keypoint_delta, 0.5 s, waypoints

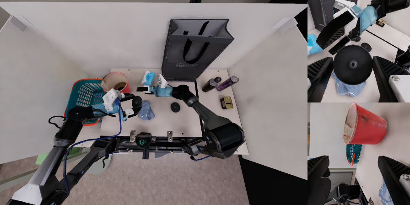R -71 509 224, -93 32 17, 35 91 22, 93. L -98 452 134, 79 50 36, 51 -22 -83, 72. Camera 690, 0 96 28, 100 0 0

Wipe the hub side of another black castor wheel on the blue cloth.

R484415492513438514463465467 L487450498503432561511449516
